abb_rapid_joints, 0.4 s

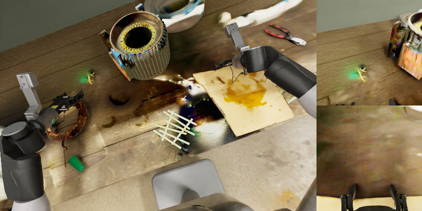R joints 52 61 -58 -87 103 47 -38, 563 -364 14, 55 -4 -84, -7 -100 0, 69. L joints -26 52 10 -103 -61 61 3, 567 318 153, 77 -22 -60, -27 -96 0, 70. Camera 150 -35 719, 40 4 -91, -26 -95 -16
T_ROB_R: MoveAbsJ [52.5,61.1,-57.9,-86.7,103.0,46.7,-37.9], vmax, fine, tool0;
T_ROB_R: g_MoveTo 69.4;
T_ROB_L: MoveAbsJ [-25.8,51.9,9.7,-103.1,-60.7,61.3,2.5], vmax, fine, tool0;
T_ROB_L: g_MoveTo 70.4;

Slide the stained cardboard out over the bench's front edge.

T_ROB_R: MoveAbsJ [50.5,63.9,-58.0,-90.5,104.8,45.7,-39.1], vmax, fine, tool0;
T_ROB_R: g_MoveTo 70.4;
